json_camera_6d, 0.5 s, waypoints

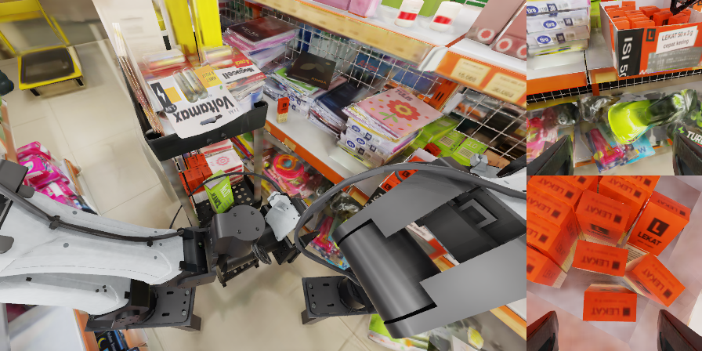R 413 82 478, 22 19 96, 93 27 -26, 61. L 88 98 458, 83 -19 52, 48 70 -52, 65. Camera 546, 3 -62 -78
{"right": {"position": [0.413, 0.082, 0.478], "rotation": [0.304, -0.946, 0.116, 0.928, 0.266, -0.262], "gripper": 0.061}, "left": {"position": [0.088, 0.098, 0.458], "rotation": [0.265, -0.689, -0.674, 0.485, 0.700, -0.525], "gripper": 0.065}}

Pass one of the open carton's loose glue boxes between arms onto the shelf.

{"right": {"position": [0.419, 0.073, 0.472], "rotation": [0.295, -0.950, 0.103, 0.923, 0.255, -0.290], "gripper": 0.062}, "left": {"position": [0.088, 0.098, 0.458], "rotation": [0.266, -0.689, -0.674, 0.484, 0.700, -0.525], "gripper": 0.066}}
